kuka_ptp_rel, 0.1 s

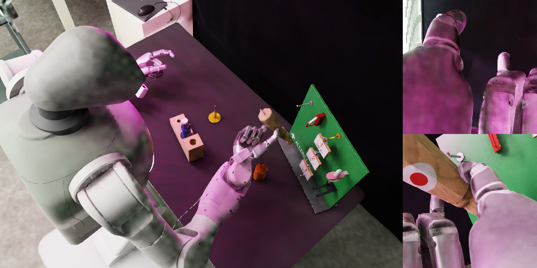R joints 16 -33 63 84 57 9 -12, 549 -233 217, 72 -14 68, -44 -85 29, 33, tips -50 -75 199, -47 -119 199, -26 -78 97, -6 -81 91, 13 -87 80. L joints -6 -25 84 95 -65 -5 25, 444 211 226, 48 -83 29, 88 45 -18, 57, tips -56 65 195, -57 134 196, -28 80 95, -8 83 91, 11 89 81. Camera -20 -527 1156, 33 39 -86, 77 -64 0

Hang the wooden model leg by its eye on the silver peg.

R: PTP_REL {A1 0.00, A2 0.07, A3 0.08, A4 0.04, A5 0.05, A6 -0.15, A7 0.04}
R: GRIP(0.0)
L: GRIP(59.6)
